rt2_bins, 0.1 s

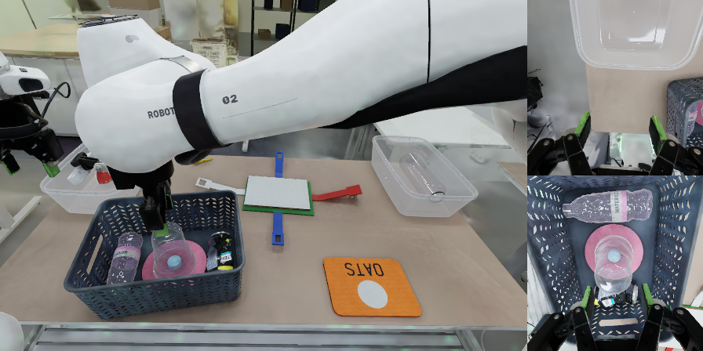R 276 198 157, 1 0 -100, 99 15 1, 64. L 359 483 199, -1 0 -100, -2 -100 0, 73. Camera -82 23 555, 79 -4 -61, -1 -100 5

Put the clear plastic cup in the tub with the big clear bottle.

0 127 128 126 128 129 130 59 128 128 128 128 128 128 32
